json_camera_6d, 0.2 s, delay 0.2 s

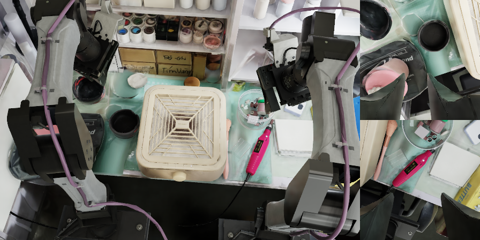R 238 -38 793, -15 14 98, 94 -28 18, 66. L -203 -105 825, 17 21 96, 88 40 -24, 30. Camera 863, 0 -53 -85
{"right": {"position": [0.238, -0.038, 0.793], "rotation": [-0.299, -0.950, 0.093, 0.943, -0.279, 0.180], "gripper": 0.066}, "left": {"position": [-0.203, -0.105, 0.825], "rotation": [0.434, -0.894, 0.115, 0.885, 0.398, -0.243], "gripper": 0.030}}

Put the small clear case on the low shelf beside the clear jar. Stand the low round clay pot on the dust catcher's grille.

{"right": {"position": [0.192, 0.031, 0.876], "rotation": [-0.641, -0.753, -0.150, 0.660, -0.640, 0.394], "gripper": 0.066}, "left": {"position": [-0.186, -0.069, 0.922], "rotation": [0.748, -0.652, -0.124, 0.537, 0.704, -0.465], "gripper": 0.030}}
